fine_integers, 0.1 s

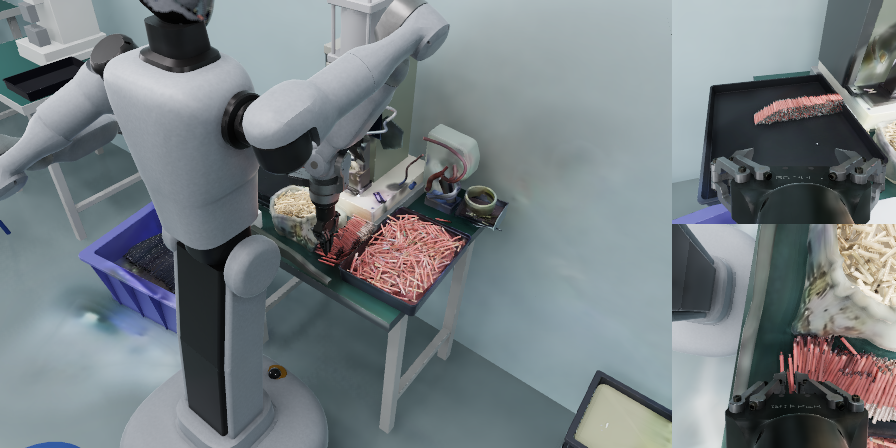R 244 -120 36, 4 1 -100, 98 18 4, 12. L 294 338 172, 77 -23 -59, -25 -97 4, 102. Camera -570 -798 1000, 60 48 -64, 62 -78 0
24408,-11971,3618,19920,23952,457,1197,29378,33784,17241,26564,-3155,13335,10180

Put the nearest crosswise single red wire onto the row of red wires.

23914,-11881,3045,19696,24299,221,1114,29378,33784,17240,26564,-3155,13334,10180
